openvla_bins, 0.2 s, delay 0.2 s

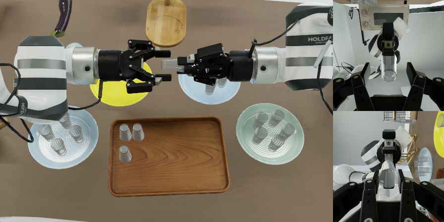R 37 -108 812, -100 0 -4, -3 49 87, 33. L 5 -108 811, 100 -1 3, -2 -88 48, 68. Camera 850, 2 -49 -87

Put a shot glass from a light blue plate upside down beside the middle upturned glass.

128 128 128 128 128 128 0 128 128 128 128 128 128 197
